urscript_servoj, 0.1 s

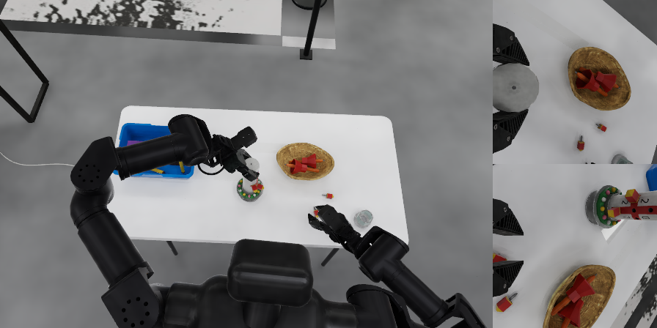R joints 19 -60 9 -140 -36 50 1, 379 -197 112, 55 36 -75, 72 -67 20, 33. L joints -106 44 -108 -104 90 48 -6, 485 48 229, 22 -44 -87, -89 -45 -1, 56. Camera -26 35 1298, 44 3 -90, 9 -100 1
servoj([0.3267, -1.0484, 0.1534, -2.4456, -0.6304, 0.8711, 0.0177]) # right
rq_move(177) # right
servoj([-1.8477, 0.7672, -1.8885, -1.8139, 1.5637, 0.8383, -0.1113]) # left
rq_move(122) # left

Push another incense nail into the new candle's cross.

servoj([0.4890, -1.0844, 0.0305, -2.4363, -0.6481, 0.7831, 0.0322]) # right
rq_move(174) # right
servoj([-1.8441, 0.7672, -1.8897, -1.8145, 1.5638, 0.8362, -0.1098]) # left
rq_move(154) # left
